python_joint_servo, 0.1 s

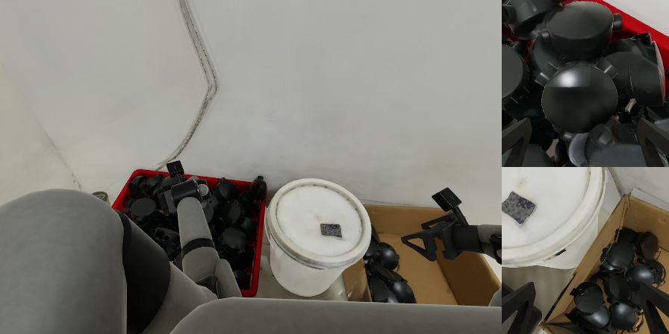R joints 39 52 40 -128 26 42 -52, 404 -353 400, 52 44 -74, 52 -84 -13, 89. L joints 5 -16 20 -91 -9 45 11, 564 296 306, 54 34 -77, 48 -87 -4, 89. Torso joints 226. Base. Camera 66 62 955, 71 1 -70, 3 -100 1
right.servo_j([0.687, 0.908, 0.699, -2.237, 0.453, 0.726, -0.903])
right.gripper.move(0.089)
left.servo_j([0.087, -0.273, 0.357, -1.591, -0.159, 0.793, 0.196])
left.gripper.move(0.089)
torso.move(0.226)
base.move(0.000, 0.000, 0.000)

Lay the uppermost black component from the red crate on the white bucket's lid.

right.servo_j([0.688, 0.908, 0.702, -2.237, 0.458, 0.726, -0.903])
torso.move(0.222)
